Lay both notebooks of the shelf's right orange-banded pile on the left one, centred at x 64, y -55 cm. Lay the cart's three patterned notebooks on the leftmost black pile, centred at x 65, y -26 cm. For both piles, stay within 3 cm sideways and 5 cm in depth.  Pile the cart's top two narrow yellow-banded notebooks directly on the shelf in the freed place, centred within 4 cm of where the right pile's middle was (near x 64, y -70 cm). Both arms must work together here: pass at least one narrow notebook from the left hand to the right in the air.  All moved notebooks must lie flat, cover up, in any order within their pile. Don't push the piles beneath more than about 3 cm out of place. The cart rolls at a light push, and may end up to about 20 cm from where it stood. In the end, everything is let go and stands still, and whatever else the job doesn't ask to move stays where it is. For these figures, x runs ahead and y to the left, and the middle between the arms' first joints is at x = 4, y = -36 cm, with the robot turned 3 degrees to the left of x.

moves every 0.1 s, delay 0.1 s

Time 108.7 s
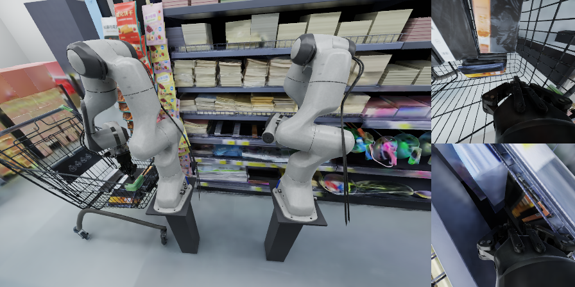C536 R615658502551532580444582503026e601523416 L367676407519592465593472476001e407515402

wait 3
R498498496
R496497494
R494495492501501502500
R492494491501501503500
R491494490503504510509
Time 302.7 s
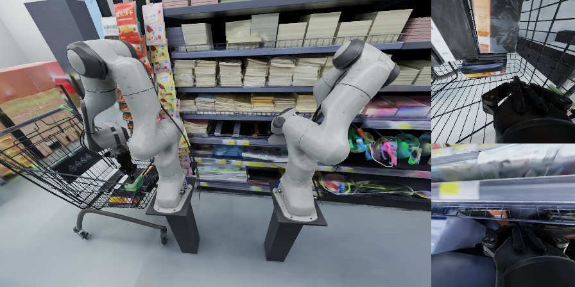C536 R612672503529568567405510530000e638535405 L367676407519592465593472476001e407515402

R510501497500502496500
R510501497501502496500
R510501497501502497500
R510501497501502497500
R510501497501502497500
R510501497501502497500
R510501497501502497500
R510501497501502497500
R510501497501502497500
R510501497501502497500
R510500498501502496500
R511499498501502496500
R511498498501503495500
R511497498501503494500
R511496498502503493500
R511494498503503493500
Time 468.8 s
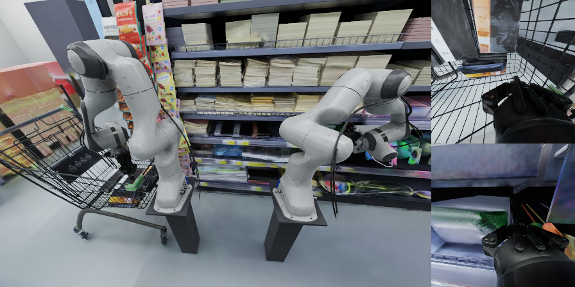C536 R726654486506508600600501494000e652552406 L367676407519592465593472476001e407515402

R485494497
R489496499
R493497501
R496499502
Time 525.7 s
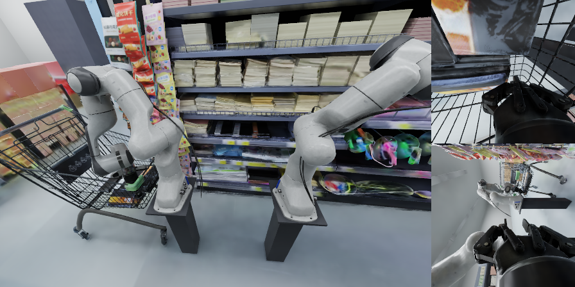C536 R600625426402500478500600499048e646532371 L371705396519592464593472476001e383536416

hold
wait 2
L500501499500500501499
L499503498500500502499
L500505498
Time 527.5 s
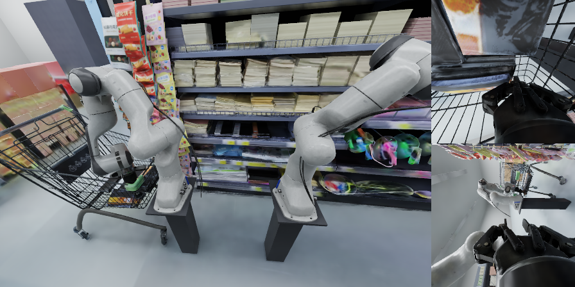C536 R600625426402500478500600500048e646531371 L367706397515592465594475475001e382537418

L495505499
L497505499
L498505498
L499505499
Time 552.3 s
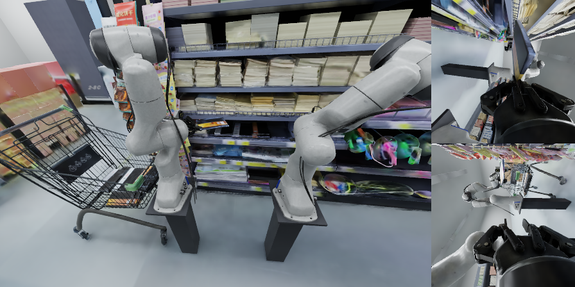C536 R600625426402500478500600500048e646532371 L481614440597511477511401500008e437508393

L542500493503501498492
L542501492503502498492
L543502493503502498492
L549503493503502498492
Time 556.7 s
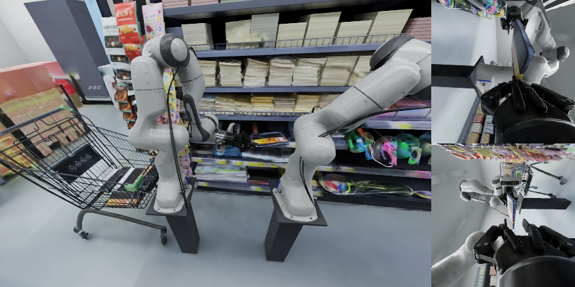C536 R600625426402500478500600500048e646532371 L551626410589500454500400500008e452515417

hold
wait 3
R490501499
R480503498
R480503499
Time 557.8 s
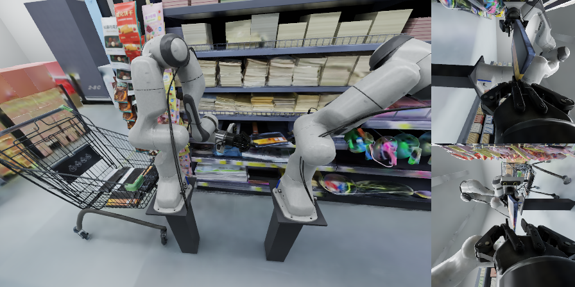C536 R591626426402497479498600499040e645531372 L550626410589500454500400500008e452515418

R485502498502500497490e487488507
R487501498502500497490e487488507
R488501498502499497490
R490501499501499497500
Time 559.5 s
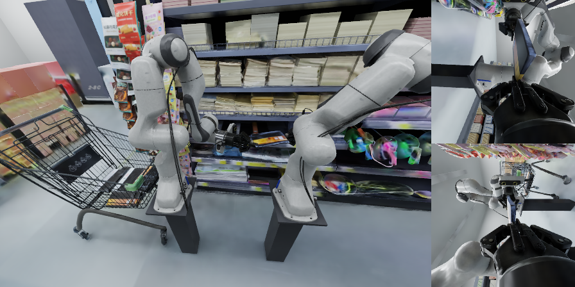C536 R585626425402500478500600500010e641527374 L550626410589500454500400500008e452515418

R498500499
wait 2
L501499501
L502499501
L502499502
L502499502
L502499502
L502499502
L502499502
L502499501
L502499501
L502499501
L502499501
L502499501500499500526
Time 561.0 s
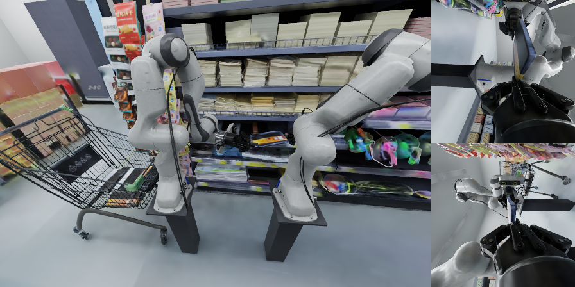C536 R585626425402500478500600500010e641527374 L550626410589500454500400500008e452515417

L502499501500499500526
L502499501500499500525
R503500503 L500501499499500501516
R507500505 L499502497499500501508
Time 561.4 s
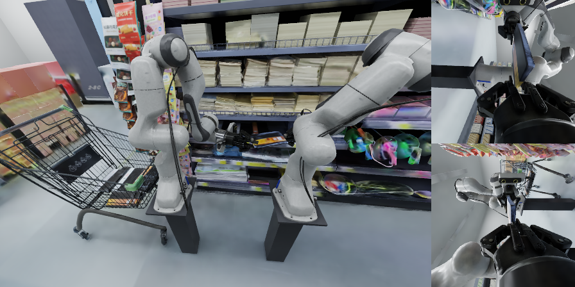C536 R583626423403499478499600499010e641527374 L551626411589500454499400500034e452515417

R507500506 L498502496
R507499505 L498502496
R505499504 L498502497
R503499502 L498502498
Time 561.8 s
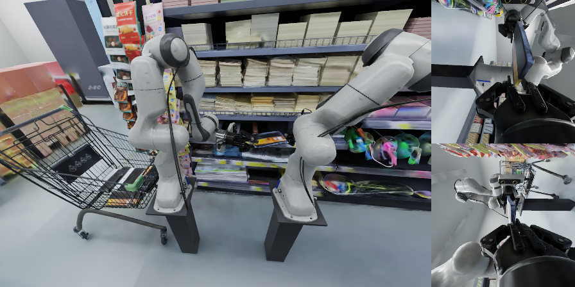C536 R584627424402500478500600500010e641527374 L551626410589500454500400501034e452515417

R501499501 L498501499
hold
hold
R511499504500501499490 L489500506501500500488
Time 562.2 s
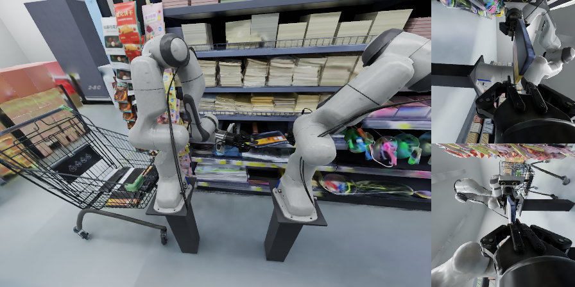C536 R585627425402501478501600500010e641527374 L550626410589500454501400501033e452515417

R523499508500503497490 L477500511501500499488
R533499512501505495490 L467500516501500499514
R539498512500506494490 L460499518500500499522
R543497510499509494490 L457494521500500498525
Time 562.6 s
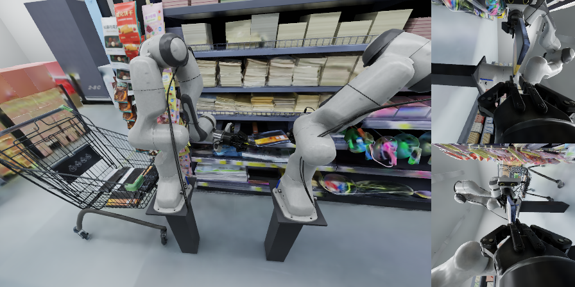C536 R593627430402506484505600503010e641527373 L543628415589502455502400499036e450515417

R546497508498512494490 L456490523499499498516
R545497506498513493490e484487496 L458488523499499498508
R541496504497514494490e481485497 L459484525499497499500
R536496503497515494490 L461481526500496500500
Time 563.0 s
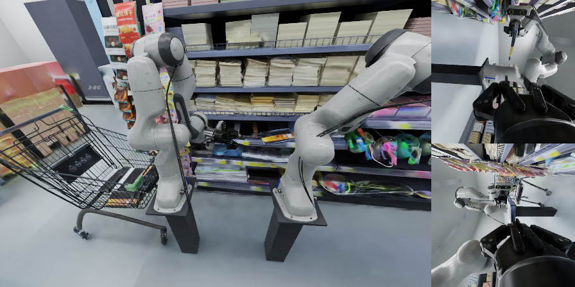C536 R604628433401511495511599502010e640526371 L533627423591503459503400499048e446513415

R532496502498515494490 L461479527500495501500
R523496500498511495490 L469481518500497501500
R521497500499512495490 L468480516500496501494
R520499501499513495490 L466479515500495501494
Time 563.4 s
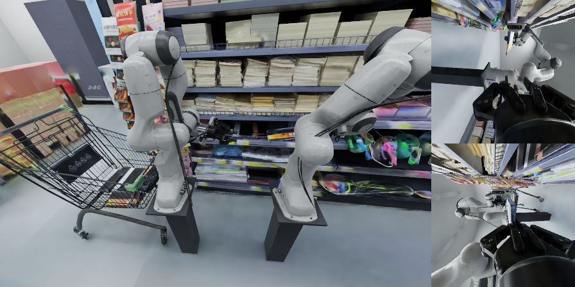C536 R613627435401514509514599499010e637524369 L524623433594506466506400498044e443511407

R522501503499515494490 L461478518500493502500
R517503501499513494490 L467481513500495501500
R515504502499513494490 L463482508500496501500
R512505504498514494490 L459483504500497500500
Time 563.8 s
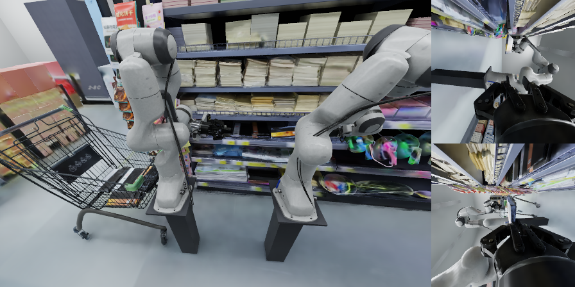C536 R619627437404517520516599497010e635522368 L516620438596510473509400497042e442509400

R512507505498516494490 L453483504499496500500
R508506502498513495490 L461485502499497499500
R506508503498514495490 L460485499499497499491
R505510506498515495490 L458486497499498499491
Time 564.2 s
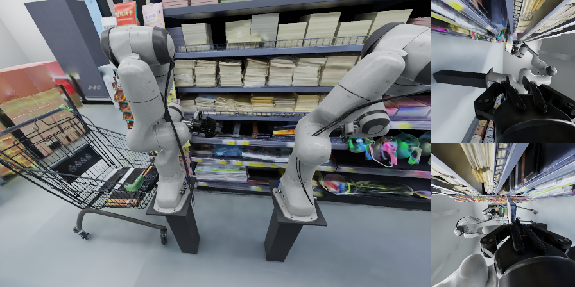C536 R623628440407519533518598493010e632520367 L504618441597511478511401497039e440508393

R505512509498516494490 L452486497499497499494
R503510505498513495490 L461487497
R503513506498513495490 L461488496499498498496
R504516508497515495490 L459488495499498499495
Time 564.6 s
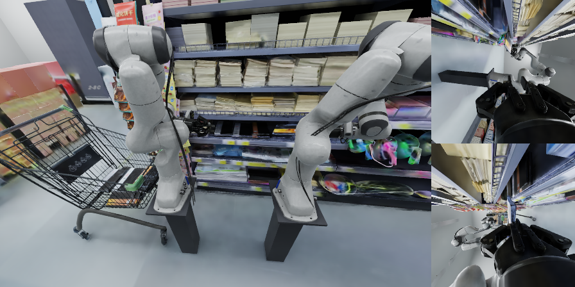C536 R625630444413521545519598490010e630519368 L493616442598513482512401497032e439508390

R505519512497516496490e485492509 L453488495
R503515507498513496490 L461488496499499498500
R503517508498513496490 L459488497499499498500
R503519512497514496490 L457488497499499498500
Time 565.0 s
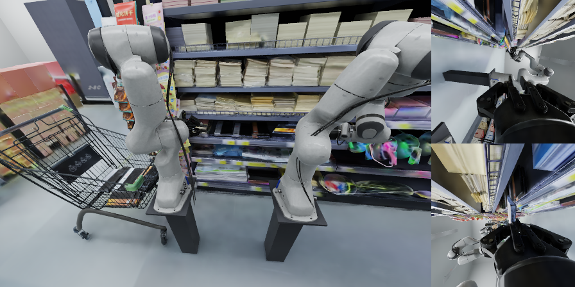C536 R628634450422522558518598487010e629518369 L480614442598514487514401497028e437508387

R504522515496515496490 L450487497499500499500
R501518510497511496490 L460488498
R500518511497512497490 L458489498498501499491
R501518514497513497490 L456489497498502498491
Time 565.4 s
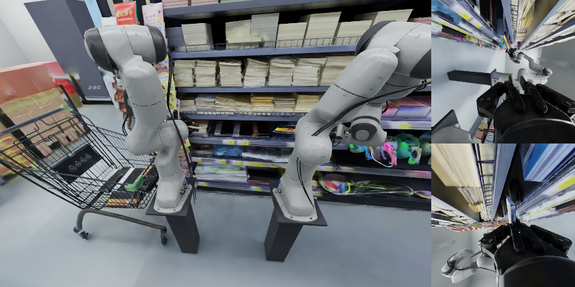C536 R629637455430524567517597483010e629518369 L470613443598516489515401497025e436508387

R502520517497515497490 L450489496498502498494
R499517512498511497490 L458491496498502498500
R495515513498511498490 L456492496497502498495
R493514516499513498490 L453492495497503498495
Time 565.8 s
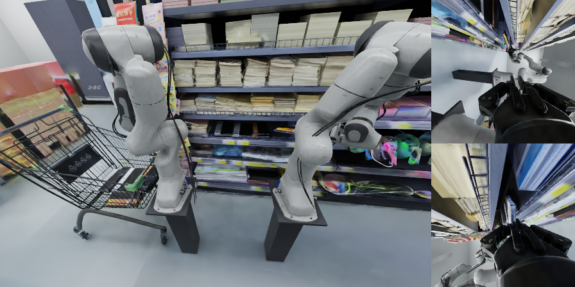C536 R631641460440526576515597480010e629518371 L459611443598518490518402496017e434508387

R491515520499515498490 L447491494497503498500
R490513514499511498490 L456493495497503498500
R486513514499510499490 L454493494497503498496
R483512517499512499490 L452493493497503498500
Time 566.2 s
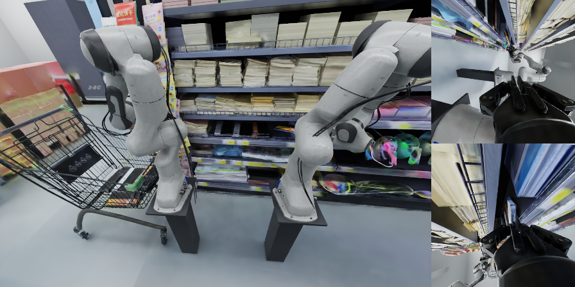C536 R630643468453525585512597478010e629519373 L447609444597520490520402496011e431508389

R480513521499514499490e499500512 L446493491498503499500
R481512515499510499490 L454494492498503498500
R480514515498510499490 L452495490498503498495
R483514518498511499490 L451496489498503499495
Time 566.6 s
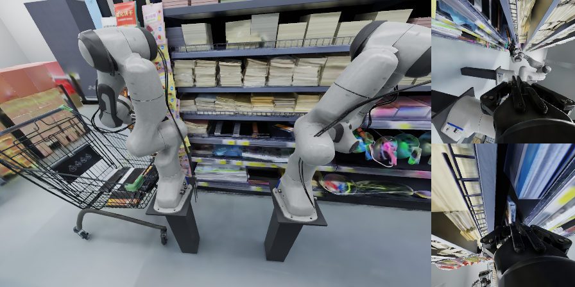C536 R626645474463524590509597478010e629519375 L437607444597523491522403497008e428508391

R482515522498513499490 L445496487499504499500
R483513516498510499490 L453497488499504499500
R485513515497508500490 L452498487499504499500
R489513514497507500490 L450500485500504500500
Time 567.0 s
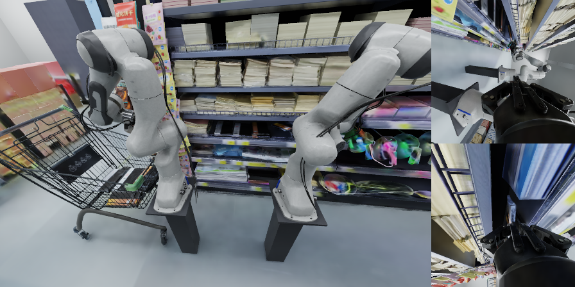C536 R623647481475524594506597476010e632521378 L425606443596526491526404497004e425509393

R492513516497507499490 L445500483500504501490
R493510512497505499490 L455500484500504500496
R493510513497504499490 L454502483500504502500
R494511515497505499490 L452505480500505504500
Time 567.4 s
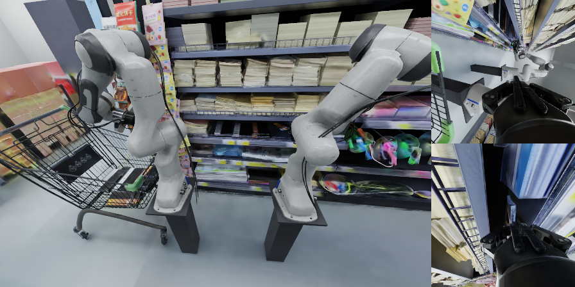C536 R621650486483526595503597475010e635523381 L412605441594532491532405496000e421510395

R494512517497505499490 L447506478500505506500
R493510514497504499490 L455506480500505504500
R494512513496503499490 L454508478500505506500
R496514512495504499490 L453511476500505509500
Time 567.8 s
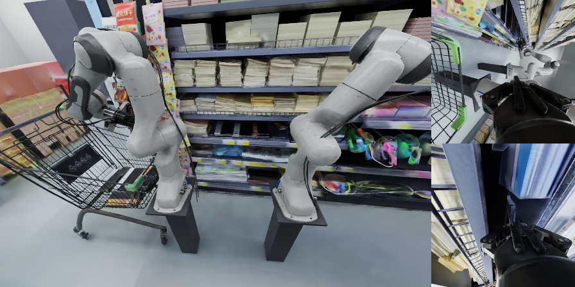C536 R621651490489527596502596473010e636525383 L402606439591539490539408495000e420510396

R496515512494505498490 L448514474501506512500
R496516510493503498490 L445516472501506515500
R495515506493501499490 L447517471501506516500
R497513503494499499490 L453516472501505515500
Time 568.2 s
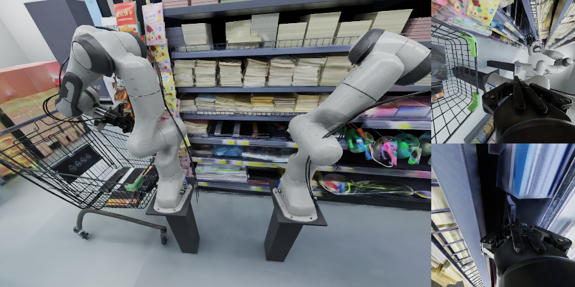C536 R620654493494531595501595469010e638526386 L389609434584553489552415492000e419510395

R498511501495499499490 L466512477501505510500
R499510499495499499490 L472510478501505509500
R498510499495498499490 L475510479501505508500
R498510498494498499490 L476510479500505508500
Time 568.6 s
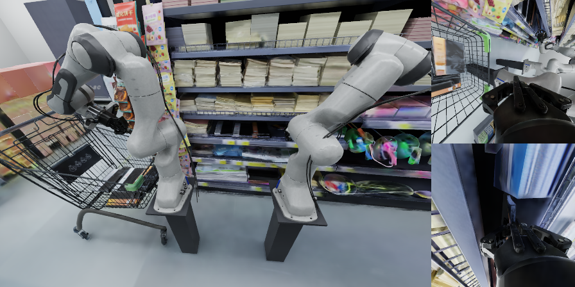C536 R621655494494534594501594466010e638527387 L381611432578562489561422490000e419510394

R498509499495498499490 L479510479500505507500
R498508499495498499490 L481509479500504505500
R497508498496498499490 L483509480500504505500
R497508498496499499490 L484509480500504504500
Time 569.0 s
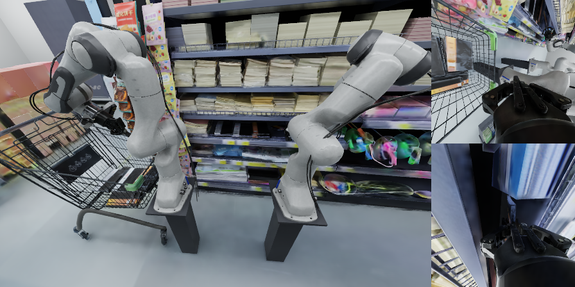C536 R621656494494536593502593464010e638527387 L376612430573568489567426489000e420510393

R497508498496499499490 L485509480500504504500
R497508498495498499490 L486509480500505504500
R498507498496498499490 L489508481500504503500
R499506498496498499490 L492508483499504501500
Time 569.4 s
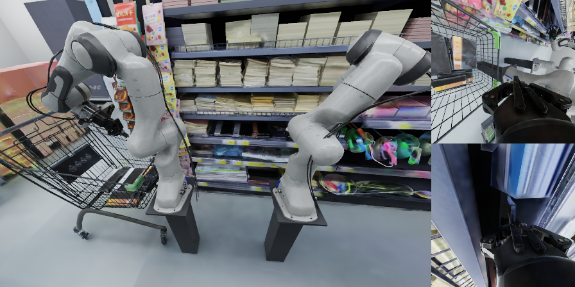C536 R620657495493537593502593463010e638527388 L374613429570571489569429488000e421509392

R498506497497499499490 L494507484499504500500
R498506497497499499490 L495508484499504500500
R498506497497499499490 L495508484499504500500
R498505497 L495508484499504500500
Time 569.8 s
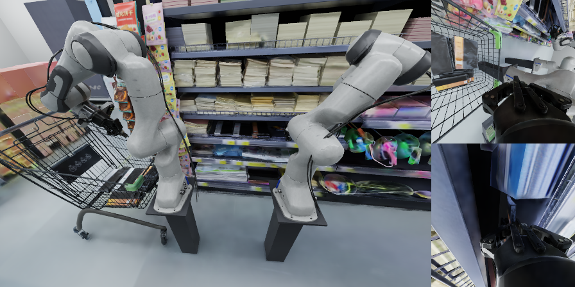C536 R620658495493539592502592461010e638527388 L373613427569571488570430487000e421509392

R499504497 L496507487499503500500
R499502497 L497505491
R500501498 L498503496
R500501498 L499502499
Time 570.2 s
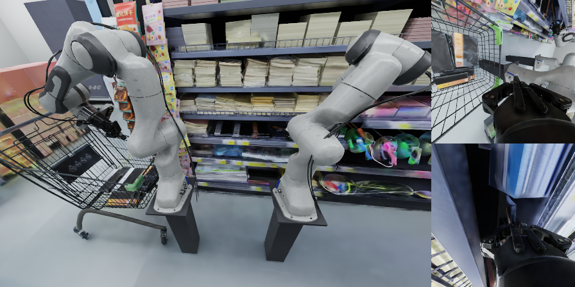C536 R620658494493539592503592461010e638527388 L373614425569571486570430486000e421509392

R500501498 L499501501
R500501498
R500501498
R500501498
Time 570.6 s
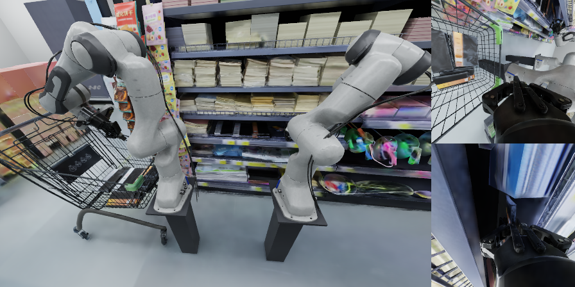C536 R620658494493539592503592461010e637527389 L373615424569571486569429486000e420509392

R500501498
R500501498 L499499501
R500501498 L499499501
R500501498 L499499501
R500501498 L499499501
R500501499499500501514 L486506499499502499514
R500502499497500500507 L473513497499504499507
R499502500496500500507 L461520495498506499500
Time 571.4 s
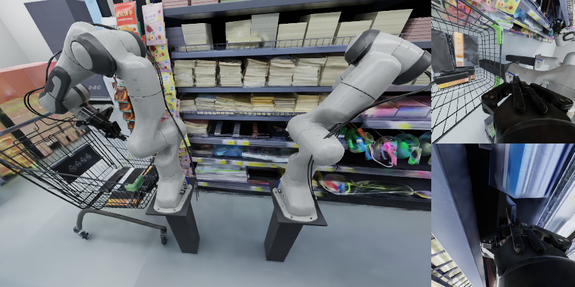C536 R620660493493542590503591458017e637527389 L370615425569571485570430485011e418510394

R501496505 L467518495498505499500
R501492509 L465520494497505498506
R502492511501500500500 L463522492497506498506
R502492512500500500500 L458524491497507499500
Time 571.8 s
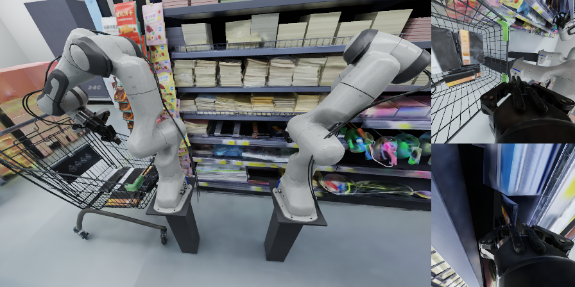C536 R619661492493546589504589454016e636526389 L361621424568571480568429482013e410514401

R502492512 L467518492498505499500
R502491512501501501507 L467520492498505499507
R501492512501501501507 L466522491498506499507
R501492511501501501506 L462526489498506499505
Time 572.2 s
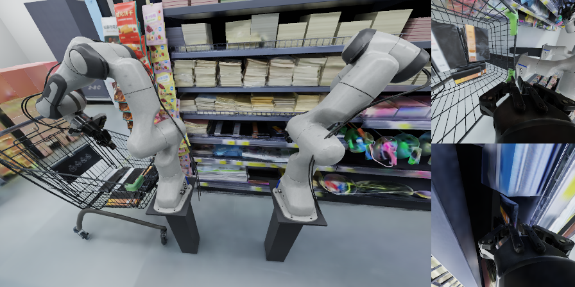C536 R620662492493548587505588452024e635526390 L351628422567570474567429479020e402519408

R501493511500501501500 L461531487498507499507
R501493511 L462534486497507499508
R501493512500501501500 L463536486497507499505
R501492512 L473526490498505499500
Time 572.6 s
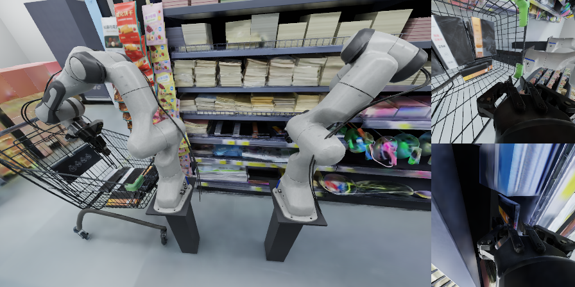C536 R619663492493551586505586449024e635526391 L341637419564570468566428476028e394525414

R501492510502501501506 L475527489498505499507
R502492509502501501506 L476529486498506500507
R502493507e492496502 L475533484497506500500
R502492504e490493500 L476537481497506500505
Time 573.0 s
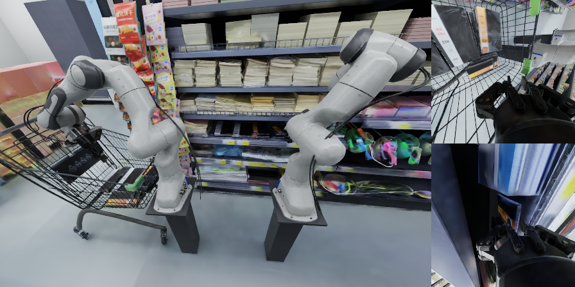C536 R619663492493552585505585448030e634525392 L333647415562569462564428473036e387533418

R503491501 L476540480497506500505
R503489498 L477540480497507500500
R503488495503501502500 L478540479497506500505
R502488493503501502500 L478540480497506500505
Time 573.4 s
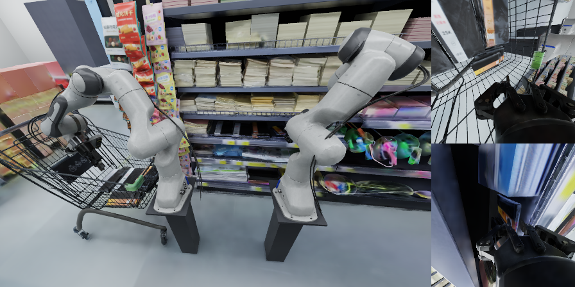C536 R620663492494553585505585448030e632524392 L328658410559568457562427471041e382540421

R501487491503500502500 L479539480497506500500
R501486487505499502500 L480541480498506501505
R501484484506498503500 L482542481498505501505
R501484481507498503500 L483541481498505501500
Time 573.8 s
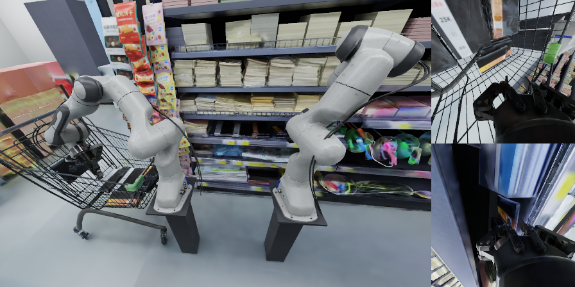C536 R621661489493553585506585448030e629521390 L323671405556568452561427469050e376549424

R500483480507498503500 L485542482498505500505
R498481482508497503500 L485543483498505500505
R497479485508497503500 L486544484498504500500
R497478486509496504505 L488546487499503500505
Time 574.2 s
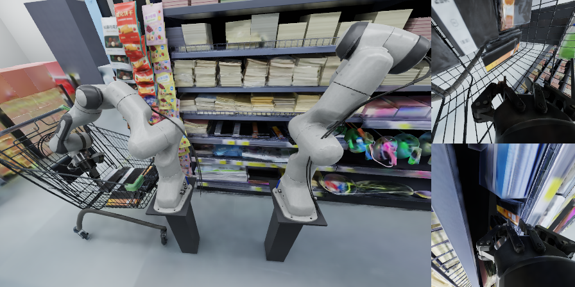C536 R622660481491551585507586449030e625518386 L319685400552567447560427467056e372559425

R497477485509496504505 L490547489500503500505
R497478486509496504500 L492544491
R495481491508497504500 L495543494500502498500
R494484497507498504500 L496542496
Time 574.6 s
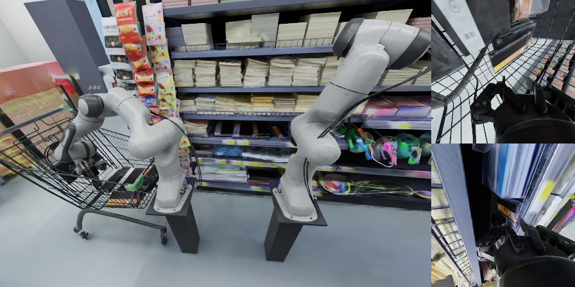C536 R623657476489549586508587452035e621516384 L318697397551566445558426466060e369568426

R492485503506498504500 L496531498
R492486506506498504500 L497529499501500498500
R493486507506498504500 L498525500
R493486507506499504500 L498524500
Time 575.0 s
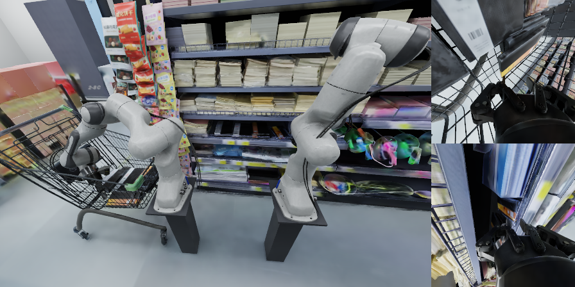C536 R623657476488548587508587452035e618515384 L318706396551565443556425465060e367576426

R495488505506499503500 L498518501
R497492504504499502500 L499516501
R499495502 L499514502
R500498502 L500513503
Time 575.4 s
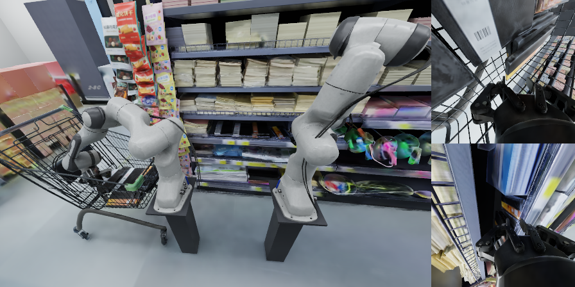C536 R621654476486544589506590456035e618514383 L318711396551564443555425465060e366581426

R500499502 L500510503501497500500
L501510503501497500500
L501510504501497500500
L502511504501497500500
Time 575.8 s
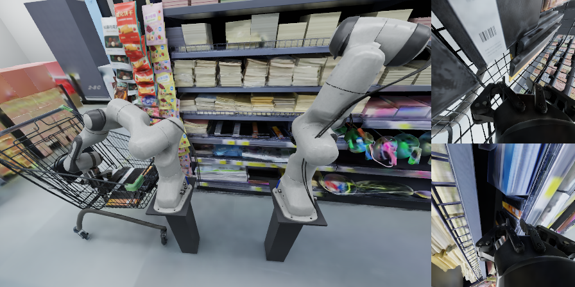C536 R621654477486544589506590457035e618514383 L317714396551564442555424464060e365584426

L503511504502496500500
L502509504502496500500
L502506503502496500500
L501504503502496500500
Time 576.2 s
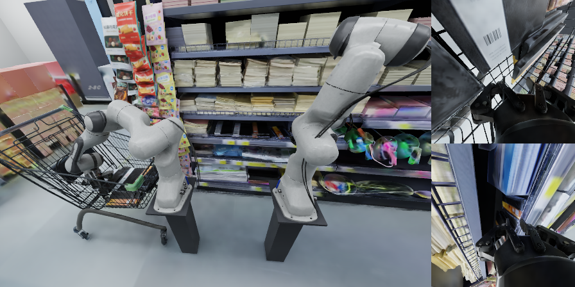C536 R621654477486544589506590457035e618514383 L318716396551564442554424464060e365585426

L502504503501496500500
L502504503501496500500
L503504503501496500500
L503503503501496500500
L503503503501497500500
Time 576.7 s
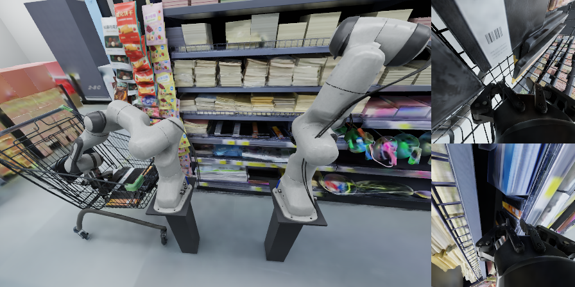C536 R621654477486544589506590457035e618514383 L317716396551564443555424464060e365585425

L502503503
L502503503
L502503503
L502503503
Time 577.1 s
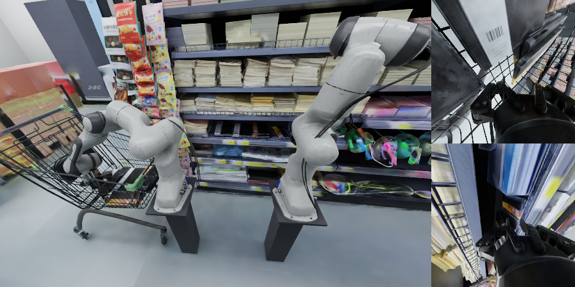C536 R621654477486544589506590457035e618514383 L318716396553564444555424465060e365585424

L502503503
R508497491503493501500 L506501500499499500500
R515493482505485502500 L510498496498500499500
R523488474507480503505 L514498495498500498500
R528485470508479505505 L518497494498500497500
